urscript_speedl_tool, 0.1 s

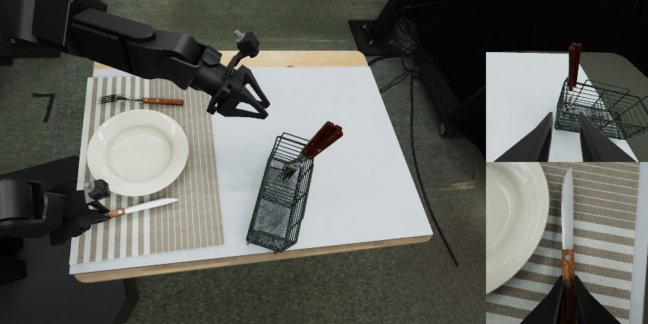R -200 613 156, 52 84 16, 32 -1 -95, 11. L 94 454 326, 89 36 -27, -20 -23 -95, 28. Camera 650, 11 90 42, 99 -13 0

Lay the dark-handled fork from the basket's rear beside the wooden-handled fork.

speedl(in_tool([0.107, -0.054, -0.036, 0.13, -0.02, -0.24]), a=5) # right
rq_move(255) # right
speedl(in_tool([0.095, 0.062, 0.216, -0.15, 0.63, 0.14]), a=5) # left
rq_move(183) # left
